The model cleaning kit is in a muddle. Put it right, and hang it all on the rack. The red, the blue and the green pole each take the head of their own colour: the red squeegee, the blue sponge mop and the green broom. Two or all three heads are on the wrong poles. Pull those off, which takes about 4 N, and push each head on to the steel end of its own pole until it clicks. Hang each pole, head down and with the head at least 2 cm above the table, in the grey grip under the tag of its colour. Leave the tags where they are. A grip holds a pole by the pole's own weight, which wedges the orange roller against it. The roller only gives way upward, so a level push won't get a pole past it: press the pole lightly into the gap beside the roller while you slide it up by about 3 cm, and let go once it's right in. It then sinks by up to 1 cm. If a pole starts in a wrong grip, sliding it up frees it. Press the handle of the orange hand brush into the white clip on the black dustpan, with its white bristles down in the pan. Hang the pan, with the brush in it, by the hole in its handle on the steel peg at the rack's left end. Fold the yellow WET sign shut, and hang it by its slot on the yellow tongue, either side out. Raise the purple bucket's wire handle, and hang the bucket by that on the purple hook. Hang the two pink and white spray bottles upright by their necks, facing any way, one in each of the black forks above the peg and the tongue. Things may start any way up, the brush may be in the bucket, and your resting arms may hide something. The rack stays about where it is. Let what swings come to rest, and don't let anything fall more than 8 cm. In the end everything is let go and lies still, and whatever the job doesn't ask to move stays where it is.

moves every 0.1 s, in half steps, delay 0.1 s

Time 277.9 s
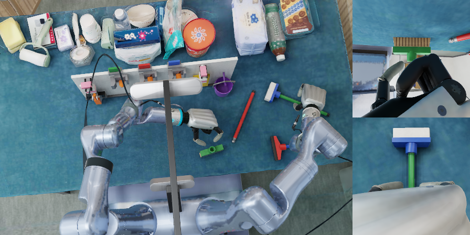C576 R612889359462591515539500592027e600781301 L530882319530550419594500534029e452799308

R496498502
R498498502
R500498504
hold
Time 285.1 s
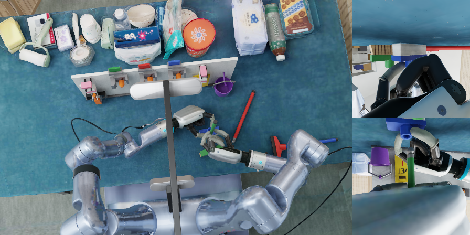C576 R531863323465539585407499463011e595803298 L531888331580526446556500583023e435815300

R508506440500464500494 L489494511500500500508
R502512476500486502494 L476492518500500500507
R501508494 L467492525502500500505
R500504496 L463490524
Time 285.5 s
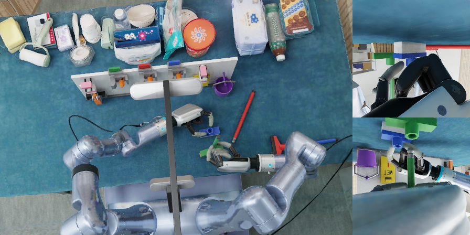C576 R533864313448538577417499445011e594805298 L528887332580525446556501583028e434813301

L476494516
L489498507
hold
hold
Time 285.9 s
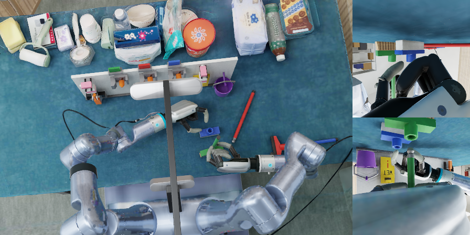C576 R533864313448538576417498444011e594806298 L524886335580526446556500583029e433812302

hold
R500506500
R500510500
R500510500
R500510500
R500512502
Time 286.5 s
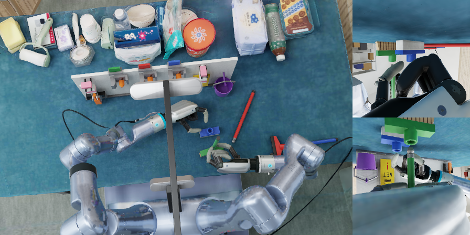C576 R533866313448539576417498444011e593808297 L524886335580526446556500583029e433812302

R500510502
R498510502
R498512502
R500508504
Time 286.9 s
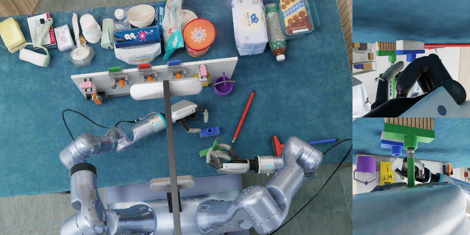C576 R533869313448539576417498444011e593810295 L524886335580526446556500583029e433812302

R500508504
R500512502
R500512502
R500510502
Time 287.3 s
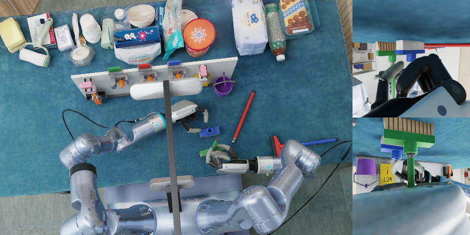C576 R533871313448539576417498444011e592813293 L524886335580526446556500583029e433812302

R500514502
R500516502
R500508502
R500508502
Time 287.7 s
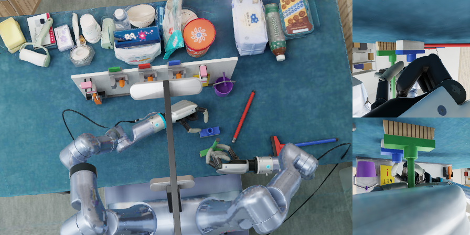C576 R533873313448538576417498444011e591816291 L524886335580526446556500583029e433812302

R500510500
R500508500
R500508502
R500508502
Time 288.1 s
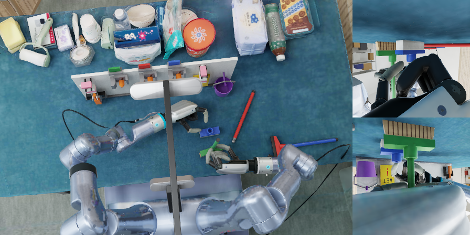C576 R533873313448538576417497444011e591816291 L524886335580526446556500583029e432811302

R500508502
R500508500
R500508500
R500508502
R500508502
R498498502 L480500496500498502500
R496488502 L460498494502498504500
R467470511498502498494 L421494490501494506500
R440458520 L391492485503492506500
R408456533498506500494 L373492483503492508500
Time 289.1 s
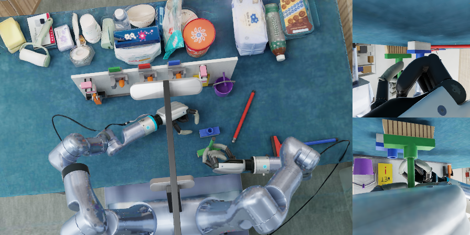C576 R530871313449539576416498445011e592812295 L516886333580530447555500583029e425809301

R388462539500510498494 L371492481503492508500
R377462540498510500494 L369492481503492508500
R379464540498508500494 L369492479505492511500
R384480551500508500494 L369492481505492511500
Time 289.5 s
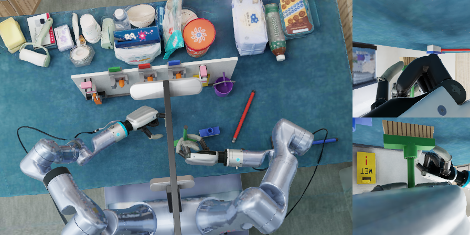C576 R505862321454540579413498451011e583802308 L486884329581537454550501587029e407800295

R388494557498508500494 L369492481505492509500
R391512565498506500494 L367494483505492511500
R394524574500506500494 L367494485505492511500
R398530578500508498494 L371492485505492511500
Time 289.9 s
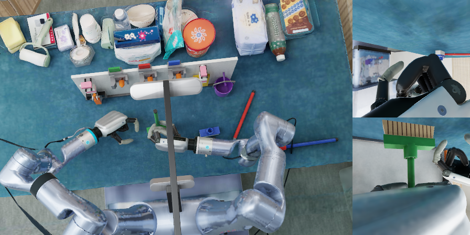C576 R483862334458542581411497455011e570803313 L460882325580543459545501589029e396793287

R396528574500506500494 L373494483505492511500
R398528572500506500494 L405496486505494509500
R400528570500506500494 L435498491503496506500
R427518551 L472498497
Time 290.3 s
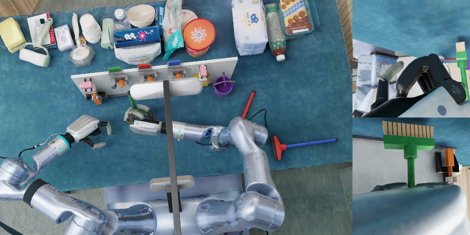C576 R462869350463544582408497460011e553810311 L438881322579549465541500591029e391790280

R451510531504504500494 L490500501
R475504514
R490500503
R498498504
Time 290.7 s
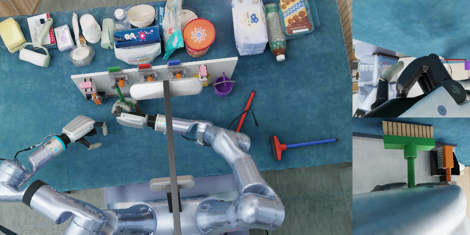C576 R454872355465543583408497462011e543816306 L435881322579550465540500592029e390790279

hold
hold
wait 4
R497498506500502502494
R497498514498506502494
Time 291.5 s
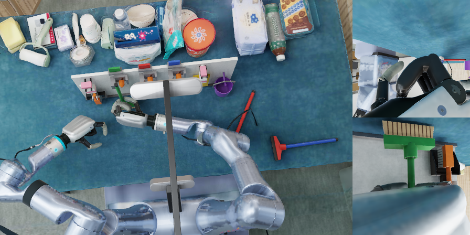C576 R453872356465543583407497462011e543816306 L435881322579550465540500592029e390790279

R496494518
R496492522
R498484518
R499476510
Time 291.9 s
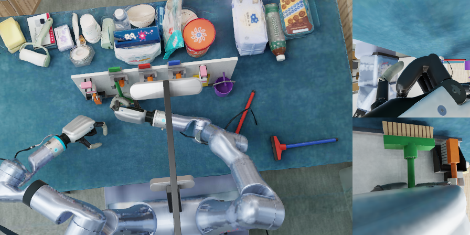C576 R453870359467544584407496465011e541817306 L435881322579550465540500592029e390790280

R499470512
R499472512
R500478516
R500480522
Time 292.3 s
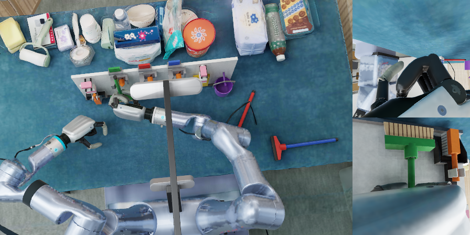C576 R452866361466544583407496464011e543812310 L435881322579550465540500592029e390790280

R500484518
R503488514
R503492508
R501494508
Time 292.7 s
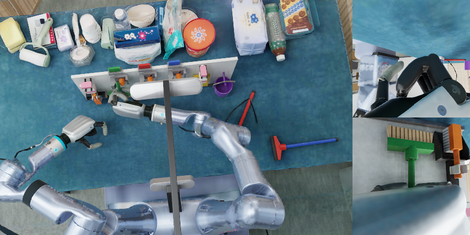C576 R452864362466544583407497464011e543810310 L435881322579550465540500592029e390790280

R501494506
R501494506
R501494506
R502496504
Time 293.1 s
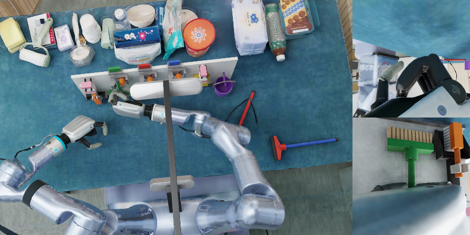C576 R452864363466543584407497464011e543810310 L435881322579550465540500592029e390790280

R502498504
hold
hold
hold
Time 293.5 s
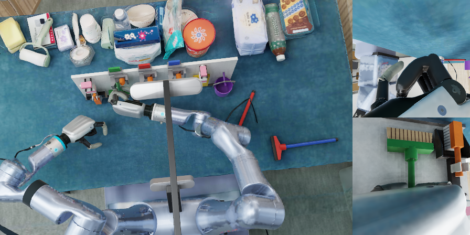C576 R452864363466543583407496464011e543810311 L435881322579550465540500592029e390790280

R500498502499500494494
R500498502497500490494
R498496502493500489494
R498496500489500493494
R500496500486500497494
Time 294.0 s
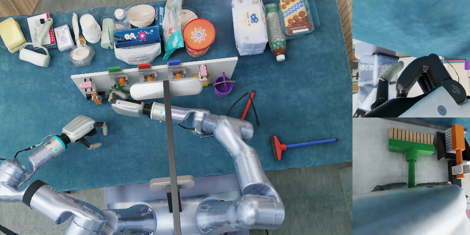C576 R452864363469549581407500465011e544804314 L435881322579550465540500592029e390790280

R500496500486500499494
R500498500492500499494
hold
hold
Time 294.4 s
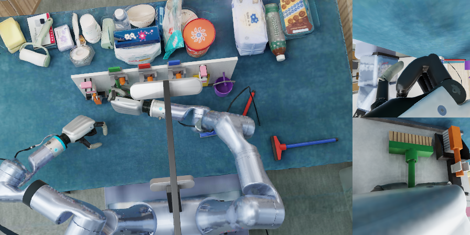C576 R452863363470555578406498465011e544801315 L435881322579550465540500592030e390790280

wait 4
R500502502508498501495
R502502504514498503495
R502502504516500506495
R502502504516502506495
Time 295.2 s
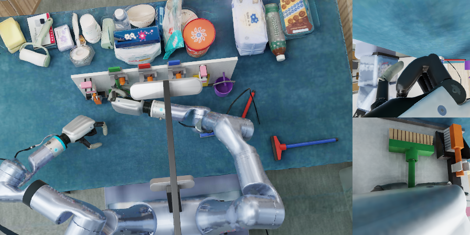C576 R452863364468550580407499464011e544804314 L435881322579550465540500592030e390790280

R502502504514502503495
R502502504508500501495
R502502504
hold
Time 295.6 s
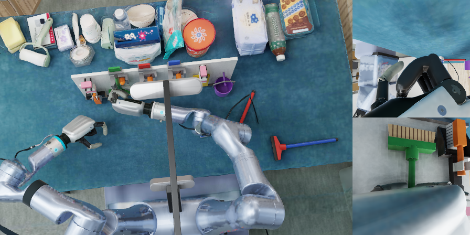C576 R452863364467543584407499464011e543808312 L435881322579550465540500592030e390790280

hold
hold
R502502502502502500516
R502500502502502500516
R502500500500500500509
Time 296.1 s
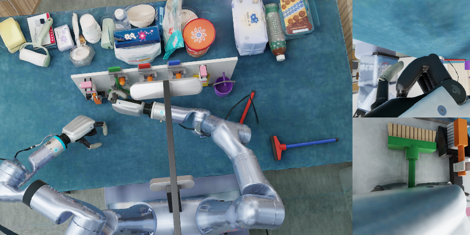C576 R452863365468542585407500465013e543808311 L435881322579550465540500592030e390790280

R498502496
R498502496
R498502496
R504496484500500500508
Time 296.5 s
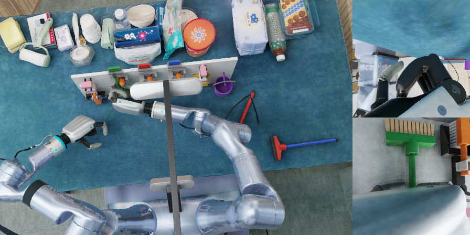C576 R452863365468542585406500465015e543808312 L435881322579550465540500592030e390790280

R507490473498500500508
R513484471496500500506
R515480471
R528492479494506503500
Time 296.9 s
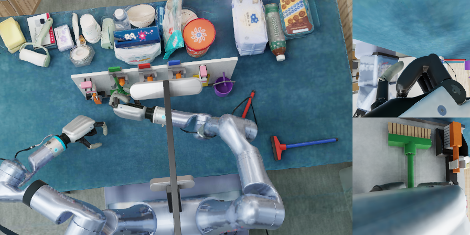C576 R454860359467542585407500464019e548805314 L435881322579550465540500592030e390790280

R541504488489510507500
R574514485481518512505
R601516476472526517505
R617522474468530519505
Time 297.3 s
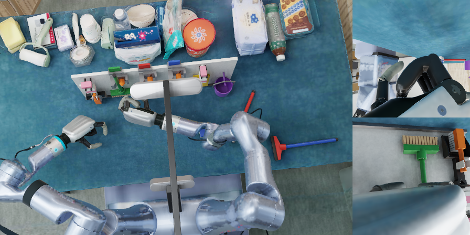C576 R462861356471547583405493471020e555804314 L435881322579550465540500592030e390790280

R623522474466530519500
R625524474466530519500
R623522474468532519500
R624522470468532519505
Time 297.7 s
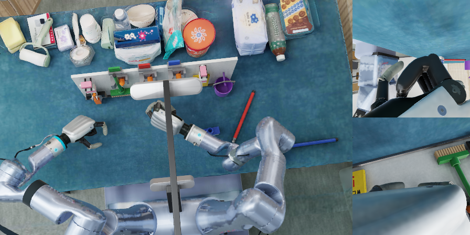C576 R487866350481563575403476496021e574808309 L435881322579550465540500592030e390790280

R624522470468530519505
R623522472470530519500
R621522472470530519500
R622522470468530517505
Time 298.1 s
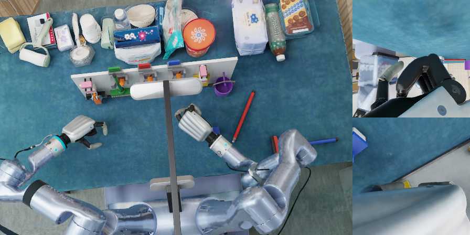C576 R516871343486579560411464528022e591809298 L435881322579550465540500592030e390790280

R624520470470530517505
R625520472470530517500
R623522472470530517500
R623522472470530515505
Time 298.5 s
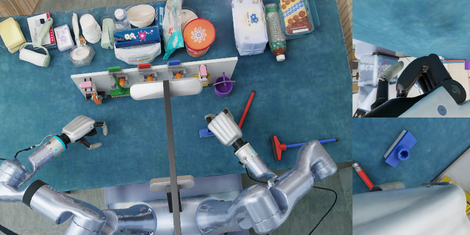C576 R541876337485589542425462555024e602805288 L435881322579550465540500592030e390790280

R626522470468530515500
R626520470468530515500
R626522470470530515500
R626524470470528515500
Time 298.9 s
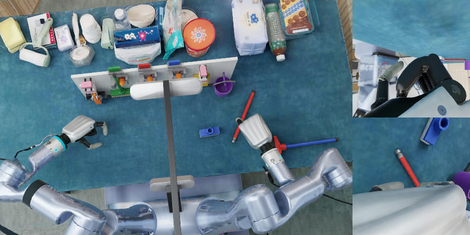C576 R566880330479595524445468578025e610796282 L435881322579550465540500592030e390790280

R628524471469528513500
R627522473469528513505
R628522471468528515505
R624522470471526513505
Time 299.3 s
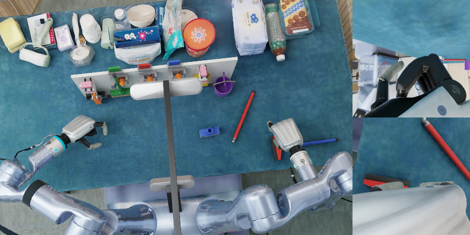C576 R591885324469595507468483593026e613788278 L435881322579550465540500592030e390790280

R619522472471526511505
R589518479477518508500
R560512484486510503500
R525506490494504501500
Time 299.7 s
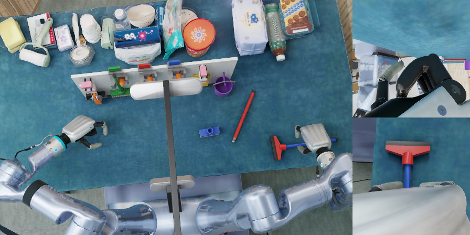C576 R612888320460592496485498599027e614785277 L435881322579550465540500592030e390790280

R509504495
hold
hold
hold
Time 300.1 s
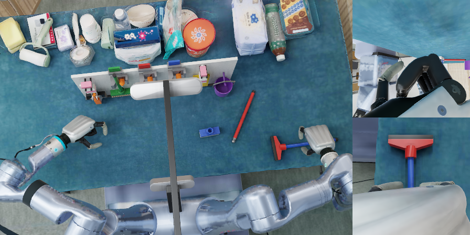C576 R614889319460592495486500599027e614786276 L435881322579550465540500592030e390790280

R494510497
R492520497
R488528499500500500495
R486534499500500500495
R488528499500500500492
